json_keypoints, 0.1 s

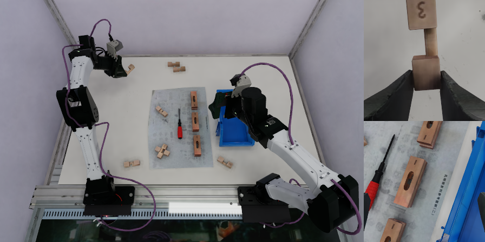R 304 -134 210, 80 44 -41, 37 -90 -24, 86. L 542 293 116, 47 -63 -62, -70 -69 19, 19. Camera -173 1 948, 48 2 -88, 1 -100 -2
{"right": {"points": [207.9, -186.3, 259.8, 284.0, -85.8, 223.1, 323.3, -181.3, 197.4]}, "left": {"points": [486.1, 368.7, 189.9, 528.2, 279.0, 119.4, 555.6, 306.1, 112.1]}}

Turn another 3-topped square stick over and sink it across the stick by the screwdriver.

{"right": {"points": [249.9, -121.8, 251.1, 321.5, -12.2, 260.2, 374.3, -95.0, 218.7]}, "left": {"points": [463.6, 349.3, 222.7, 507.8, 252.5, 166.4, 517.1, 265.6, 154.6]}}
